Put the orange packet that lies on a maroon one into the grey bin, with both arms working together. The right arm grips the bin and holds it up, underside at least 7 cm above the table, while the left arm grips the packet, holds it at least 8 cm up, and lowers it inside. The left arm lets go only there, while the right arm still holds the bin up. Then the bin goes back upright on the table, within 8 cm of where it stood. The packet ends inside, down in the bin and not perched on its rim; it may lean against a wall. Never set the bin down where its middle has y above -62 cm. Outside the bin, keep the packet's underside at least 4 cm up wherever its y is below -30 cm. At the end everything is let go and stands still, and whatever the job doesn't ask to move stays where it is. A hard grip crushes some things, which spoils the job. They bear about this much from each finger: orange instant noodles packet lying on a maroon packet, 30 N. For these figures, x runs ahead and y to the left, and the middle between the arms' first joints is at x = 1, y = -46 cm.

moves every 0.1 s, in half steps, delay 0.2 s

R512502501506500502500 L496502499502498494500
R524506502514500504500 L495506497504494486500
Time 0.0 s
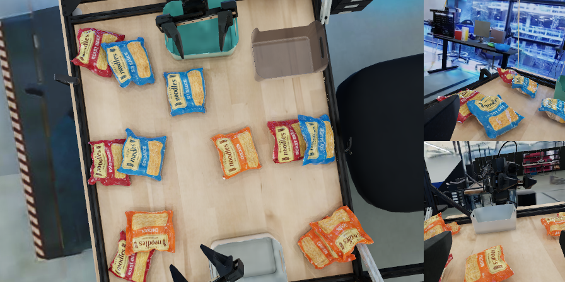C590 R496648299513495401402513487080 L486650189441497581580484557080

R530506504515500504500 L493506496505492483500
R526506503516500502500 L493508496505492483500
R518506503512500501500 L493504496503494488500
R520506503512500503494 L495504497503496488500
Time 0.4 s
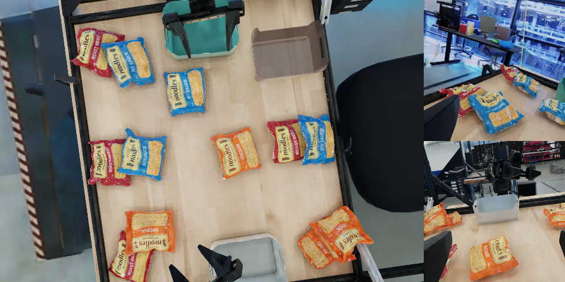C590 R501648299513504401401512488080 L485651188438500579576476560080

R526506503514500504494 L495504497504494486500
R528506503516500502500 L492506498504494485500
R528508503516500502500 L493506496504494485500
R520506503512498503500 L495504497503494488500
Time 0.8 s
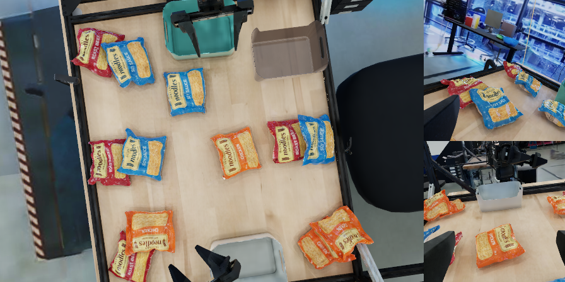C590 R506649300513513402401512489075 L484652188436504577572467562080

R520504503512498503500 L496504499503494488500
R526506503515498504500 L493506496504494486500
R530508504515500504500 L491506496504494485500
R528508503516500502500 L493508496505492483500
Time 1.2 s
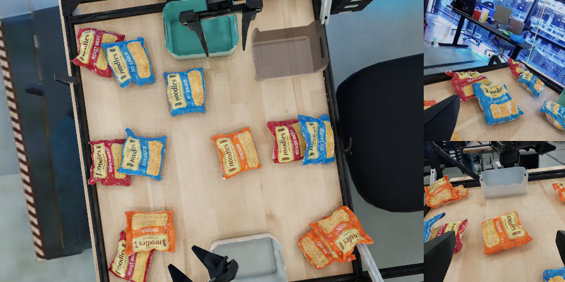C590 R510651300514523404401511488074 L483653187433508574566460564080

R522506504512500503500 L496504499503496488500
R522504502512500503494 L495504497503496488500
R526506503514500504494 L493506496504494486500
R528506503516498502500 L495506497505492483500
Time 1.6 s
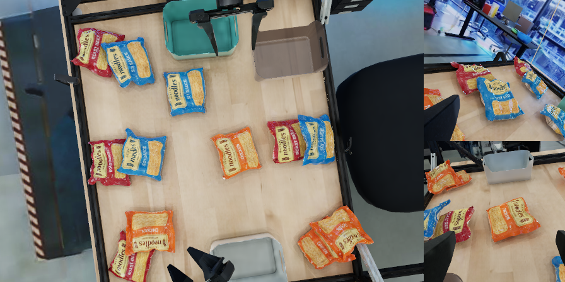C590 R516652301513532406401510489073 L482654187431513572559452565080

R528508505516498502500 L493506496505492483500
R520506503512500503500 L494506498503496488500
R522504504512500503500 L494506498503496488500
R524506502514500504500 L497506497504494486500
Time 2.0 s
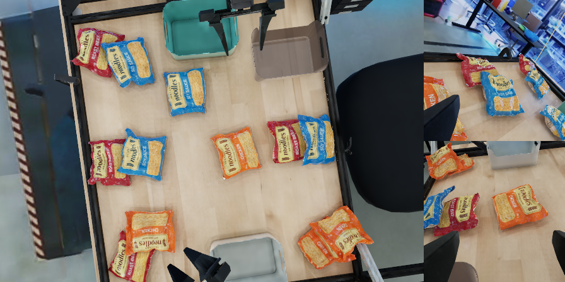C590 R521653301513542410401509490069 L480656186430518569550444566080

R530508504515498504500 L495506497504492485500
R530508504518498503500 L493508496504492485500
R522504504512498501500 L495504497503496488500
R519506505512500503493 L497506497504496486500
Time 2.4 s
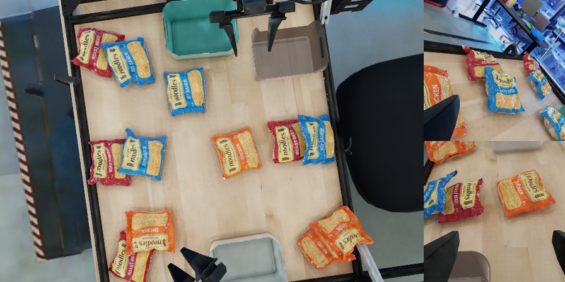C590 R526655302512551415401507490069 L480657186429523567542438566080

R526508505514500504493 L497506497504494485500
R530506504515500504500 L495508497504494485500
R530506504516498502500 L493510496504494485500
R520504503512498501500 L495508497503496488500
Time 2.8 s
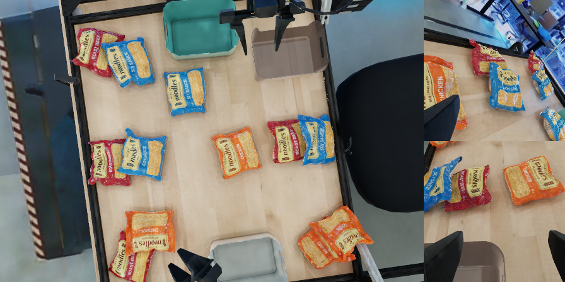C590 R531656302511559420401506491063 L479658185429529565533433566080

R521506506512498501500 L497506497503494488500
R526506505514500504500 L497508497502494486500
R530508504517500505500 L495510497505494483500
R528508505517500505500 L493510494505492483500
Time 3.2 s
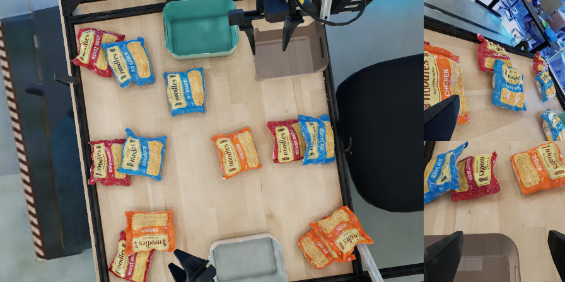C590 R536657303510566426401505491062 L478659184430533563525429566080

R520506503512498503500 L497508497503494488500
R522506504512498501494 L497506497503496488495
R526504505514500502494 L495512497504494486495
R530506506515500504500 L493512494504492485500
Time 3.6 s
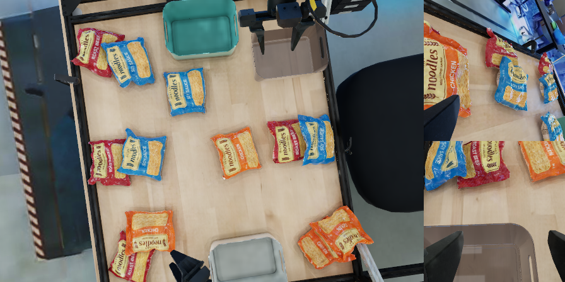C590 R541658304509574433400504491061 L477661183431539561514425564079

R530506506515498504500 L495514495505492483500
R522504504512498501500 L495510495503496488500
R522504504512500501500 L497510497503496488495
R526506505514500504500 L495516495504494486495
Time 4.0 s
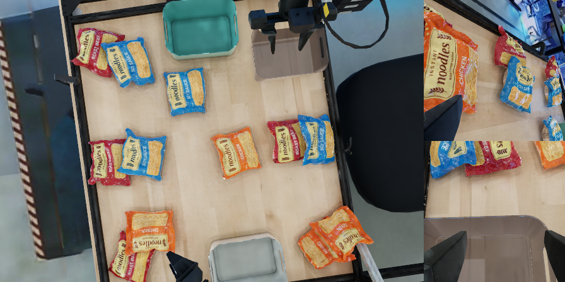C590 R546660305508580441400503491057 L476663183432544559504422563076

R528508505515498504500 L493516494504494485500
R528508505517498505500 L495518495505494483500
R522504504512500501500 L497514497501496488500
R522504504512500501493 L497514495503496488494
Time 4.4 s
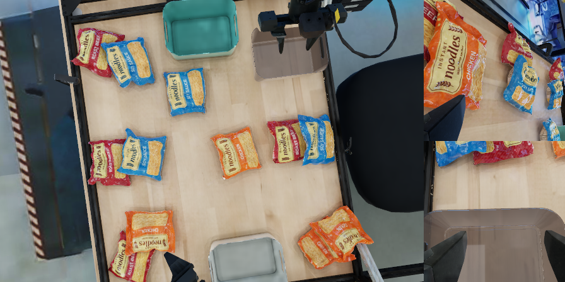C590 R551661305506586449400501491057 L475666182435549558494421560071

R526506505514500502493 L496516493504494485494
R529506508515498504500 L498518493505492483500
R530506506515498504500 L497518495505492483500
R522504504512500501500 L497512495503494488500
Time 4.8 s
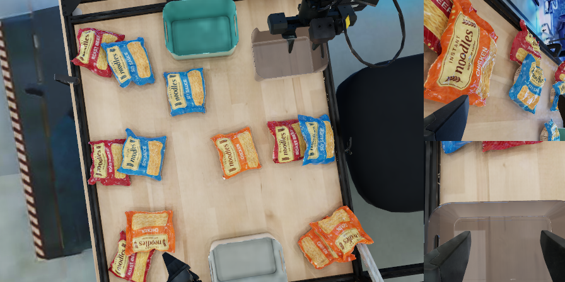C590 R556662306505590457400501491050 L474669181438554557484420558066

R519504505512500501500 L497510495503496490494
R520504503512500503500 L499512498503496488494
R522506504512498503500 L497514497504496486500
R520504503512498503500 L497512497503496488500
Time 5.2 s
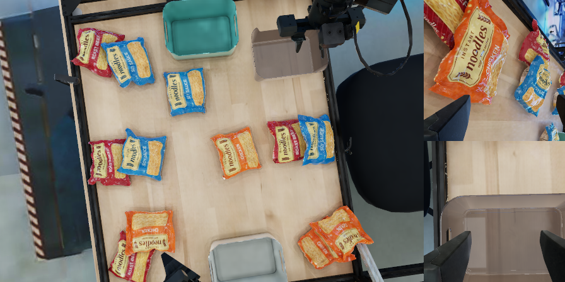C590 R561663307503594466400500491050 L474672180440558555475421556062

R518504503510500503500 L497510495503496490500
R515504504510500503500 L499510498503496490500
R512504503508500502500 L499508498502496492500
R512504503508500500494 L499506498502498494494
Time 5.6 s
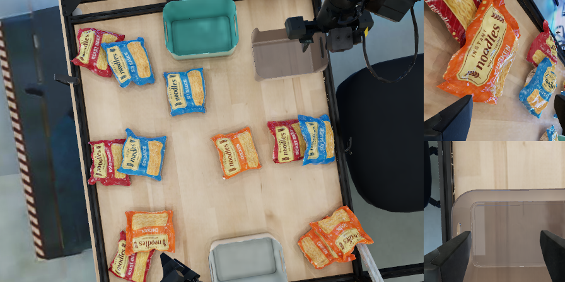C590 R564664307501596473400499490050 L473674179443561555467422554060

R512502501506498500494 L499508498502498494494
R512502503506498502500 L499508498502498494500
R510502503506500502500 L499508498502498494500
R509502504506500502500 L499508498502498494500
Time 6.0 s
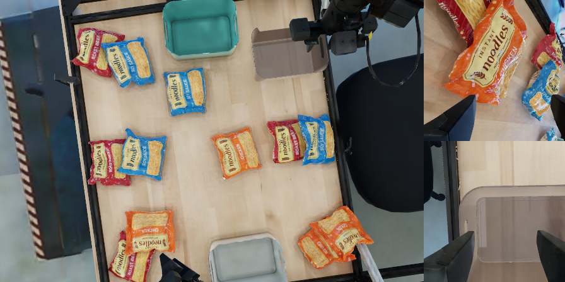C590 R567664307501597477400499490045 L473675179445563554463423552055

R510502503506500502500 L499508498502498494500
R510502501 L501506498502498494500
R510502503506498502500 L501506498502498494500
R510502503506498502500 L499506498502498494500
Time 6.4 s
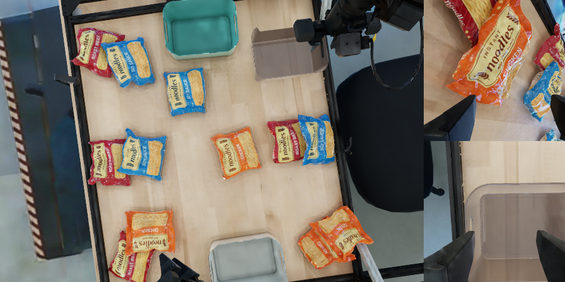C590 R569665308500598481401498490045 L472677178446565554460424551055

R508504502506500502500 L499506498502498494500
R510502503506500502500 L499506498502496494500
R510502503506500502500 L499506498502496494500
R508502502 L498504499
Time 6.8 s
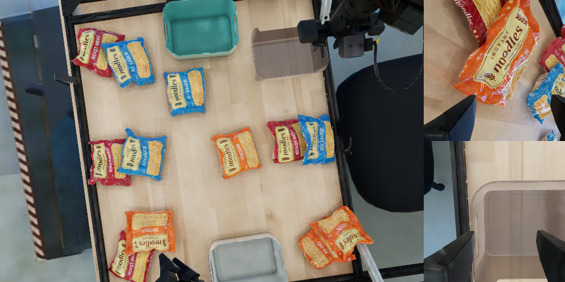C590 R570665308499599484401498490045 L472678178449567554455426550055

R504502501
hold
hold
hold
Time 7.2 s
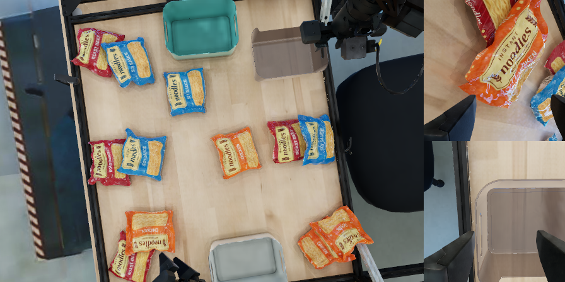C590 R572666308499599486401497490045 L472680177450568553452427549055

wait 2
R507508504505500503500 L497508503
R513520505509500506500 L496516507
R517526506509500506500 L496520509502500501500
R517524506509500506500 L496520509
R517524505509500506500 L496520509502500501500
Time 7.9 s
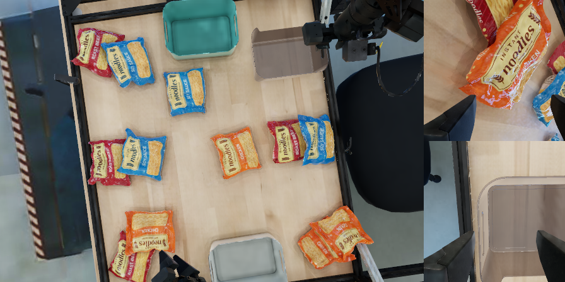C590 R573668309496599490401495490045 L472682178450568553452427549055

R510514503507500506500 L498514506
R508516502505500505500 L497512505501498502500
R510522503507500506500 L494514509
R511528505509500506500 L493518511
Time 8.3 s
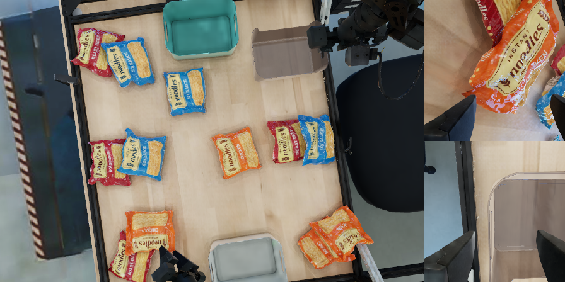C590 R576672310492600495401491489045 L471685180450568554453426548055

R513526507509500506500 L493520511
R509520504507500506500 L496516507502500501500
R505524503 L494512509
R504526501 L491514510
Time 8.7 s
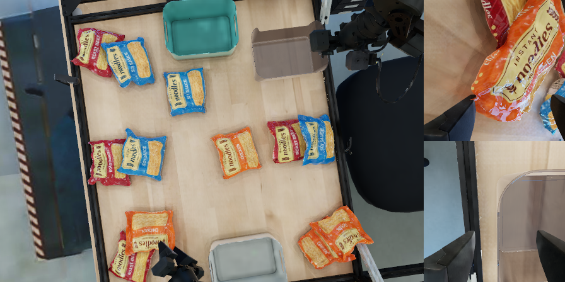C590 R578677310488599500401488489045 L470688182449567554453426548055

R502524501 L491512510
R500524500 L489508510
R499528504 L489512510
R498524501 L489508510
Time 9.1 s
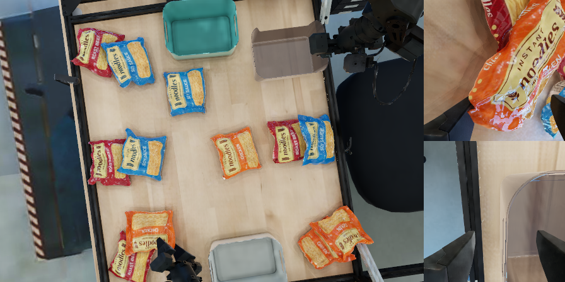C590 R578682311486599502402487489045 L468691184449566554453425547055

R498522501 L491508512
R498526501 L489510512
R498524499 L489508510
R498512499500500500494 L495504505500500500494
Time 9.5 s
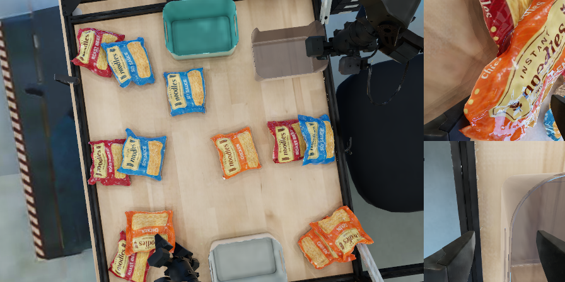C590 R578687311486599502402487489045 L466693186449567554453425547055

R500502500500500500494 L499502502500500500494
R500500500500500500488 L499500502500500500488
R499500502500500500488 L500500500500500500488
R500500500500500500488 L500500500500500500488
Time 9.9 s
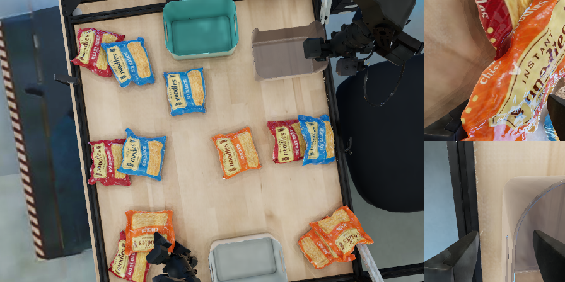C590 R578689311487599501401487489038 L465694187449567554453425547048

R500500500500500500488 L500498500500500500488
R500500500500500500488 L500500500500500500488
R501500502500500500488 L500500500500500500488
R499500502500500500490 L500500500500500500488
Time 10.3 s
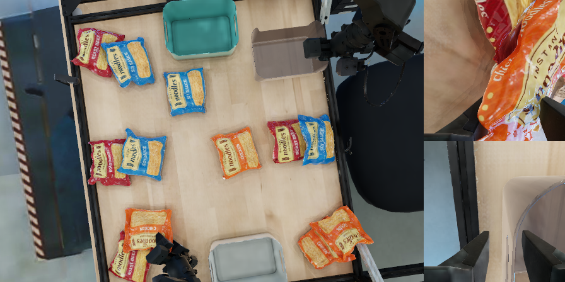C590 R578689311487599501401487489020 L465694187449567554453425547033

R498500499500500500492 L500500500500500500488
R498500499500500500494 L502502499500500500488
R501500498500500500495 L500500500500500500488
L501502498500500500488
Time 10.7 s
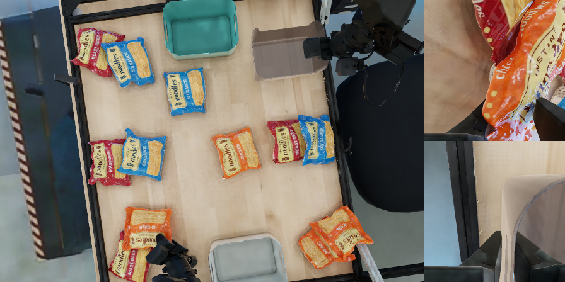C590 R578689311486599502402487489004 L465693187448566555453425547025

L500502500500500500494
L500500500500500500494
R498488499500500500504 L497488503500500500494
R499476498 L492478508500500500504
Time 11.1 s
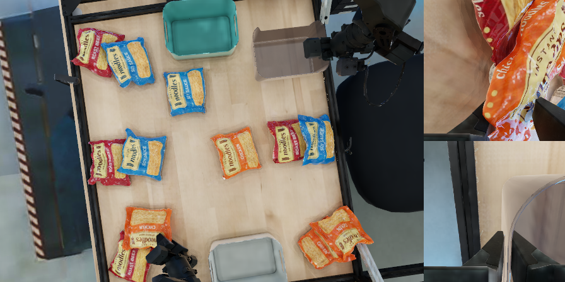C590 R578689311487599501401487489002 L465693187448566555453425547025

R501474498 L492476508
R501474498 L492474508
R499474498 L490472508500500500504
R497474497 L492476508
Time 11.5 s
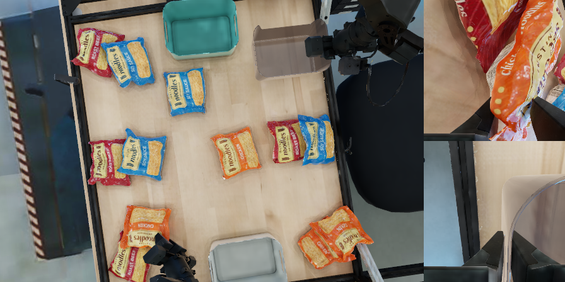C590 R578685311487599501401487489002 L464690188449567554453426547022

R499474498 L492474508502500501504
R499472496 L492470506
R501474496 L492470506
R499476496499500498500 L493472504
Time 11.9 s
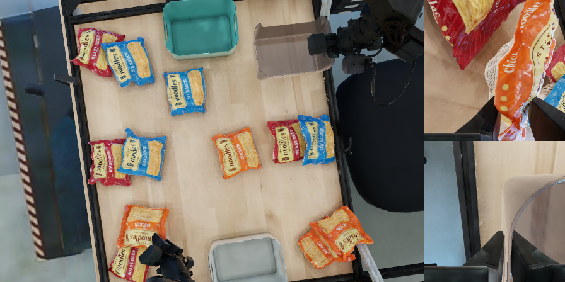C590 R578680310487599501401487489002 L463686189449567554452426548019

R499472498497500495500 L492468506
R499474496495500495500 L494472507
R501486498 L497484503
R501496498 L498492501
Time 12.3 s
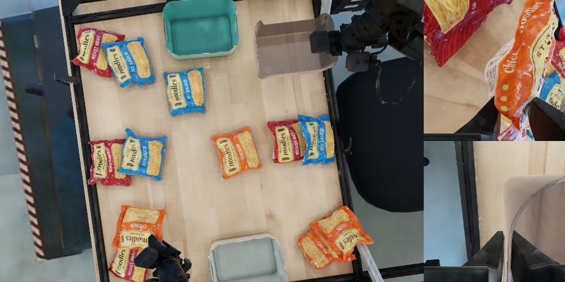C590 R578675309489599500401489490002 L462681190449567554452426547019

L498496501
L498496501
L498496501
L498496501
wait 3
R499494496501496498500 L501486502
R500488494499492498500 L507476504
R501484490497488495500 L507472504
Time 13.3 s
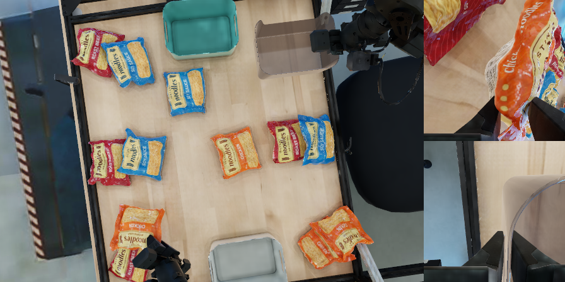C590 R577674309490599499401490489002 L462679190449567554453426547019

R498486491497488497500 L507472504
R501486490497488497500 L507472504
R501486490499488498500 L507470506
R500488492499490498500 L505476503
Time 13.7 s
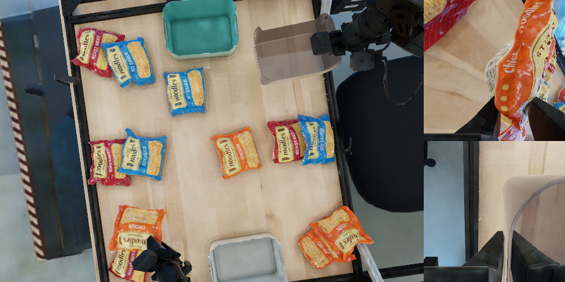C590 R577671307492600497402492482002 L463674191449567555453426547019

R496492491499490498500 L505478503
R496492491499490498500 L505474503
R497492489498490499500 L507470504
R497492489496488499500 L507472504
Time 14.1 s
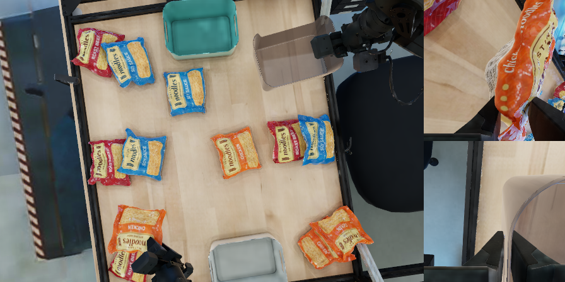C590 R577669306494600496403493475002 L464669192449567554453426547019

R495492488496488499500 L507472504
R495492488498488499500 L507472504
R497492489498490499500 L505478503
R496496491498490499500 L507480504
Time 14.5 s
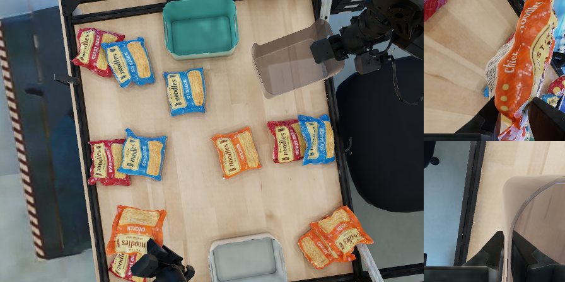C590 R576667303495600494406493467002 L466663193449567554453426547019

R494498492498490499500 L507476504
R494496490498488499500 L509474504
R493496488499488502500 L509472504
R494496490499488502500 L509472504
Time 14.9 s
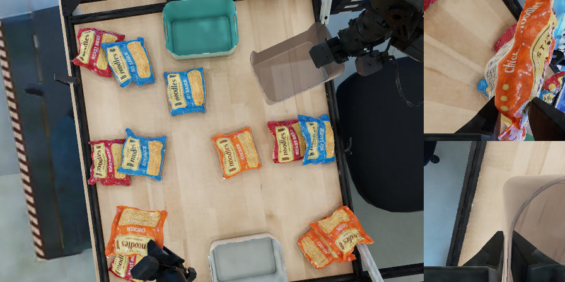C590 R575667302496600493408493461002 L467658194449567554453426548019

R494498490498488501500 L507472506
R496498493498490499500 L505480503
R496498493499490502500 L509480504
R493498488499490502500 L513480507
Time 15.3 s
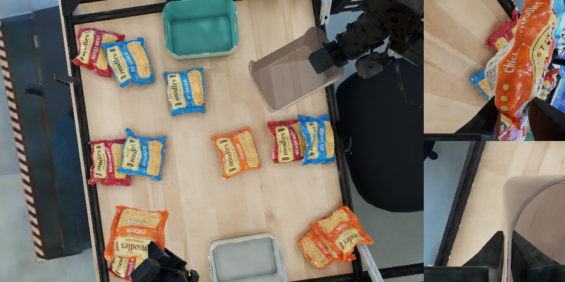C590 R574666300496600492412492453002 L469653195449567554453425547019

R491498487499488502500 L514476510
R492496490499488502500 L514476510
R492496490499488502500 L514476508
R493496488499488502500 L514478508
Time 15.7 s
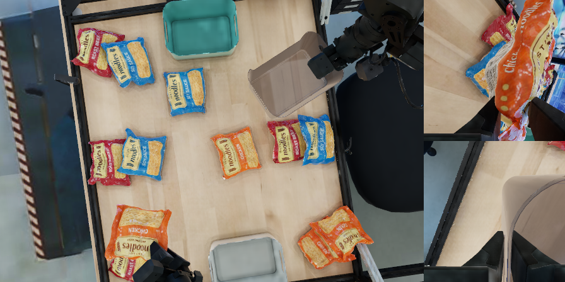C590 R572665298495600491416491447002 L471648197449567554453425547019

R494500490499490502500 L511484507
R489496485499486502500 L513486507499506496500
R484494481499478502500 L514486508500512492500
R481494477498474501500 L516486510501516490500
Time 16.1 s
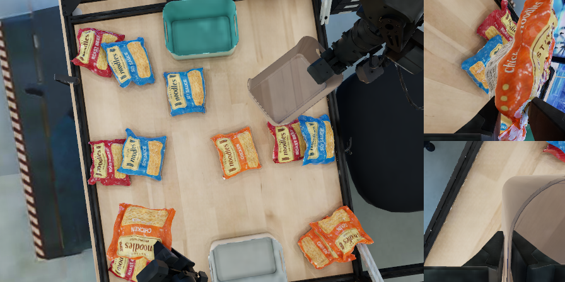C590 R571664296495599491420490440002 L474644198449567554453426548019

R489498485498484501500 L511492507502510494500
R487498486499486502500 L509494506502510494500
R483496485499482502500 L513494507501512490500
R476496479501476504500 L516490510501516488500
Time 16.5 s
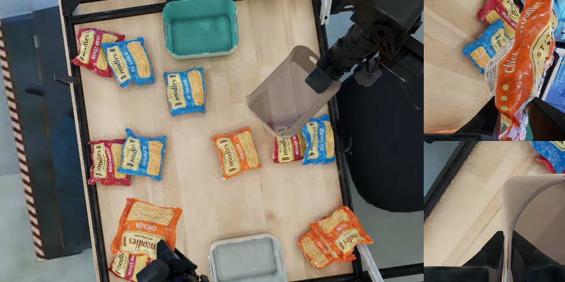C590 R568663292495599490429489430002 L476641200457569559453428551019

R485496486499482502500 L513494507500512492500
R485496488501484502500 L511496507500510494500
R479498484501482504500 L513494507502512492500
R476498481501480504500 L516494510503514490500
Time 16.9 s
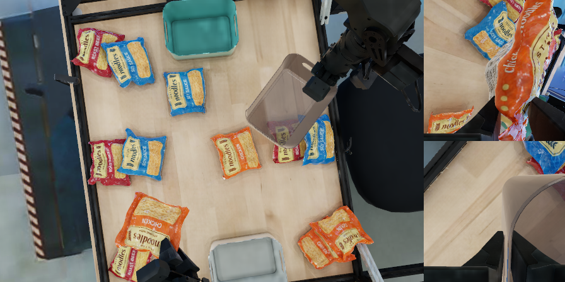C590 R564663289495599490440489421002 L479640201467571563453430554019

R477500484503482505500 L514496508500512492500
R479500486503482505500 L513496507500512492500
R477498486501482504500 L513496507502512492500
R475500485501482502500 L514498508502512492500
